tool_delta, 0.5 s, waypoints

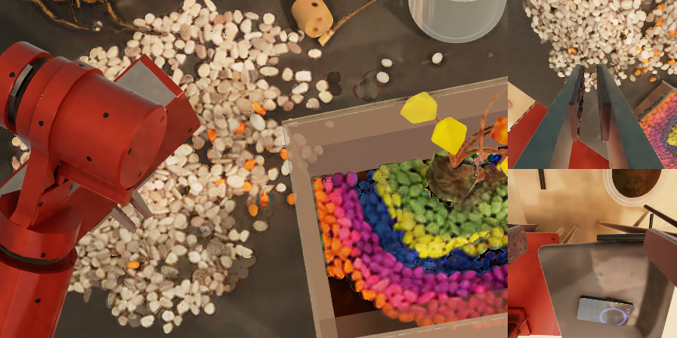R 447 989 55, -3 100 -1, 100 3 -4, 94. L -233 978 253, -1 100 0, 73 1 69, 9. Camera 1106, -13 95 28, 99 13 0

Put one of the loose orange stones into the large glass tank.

R500500500 L508467578500500423515
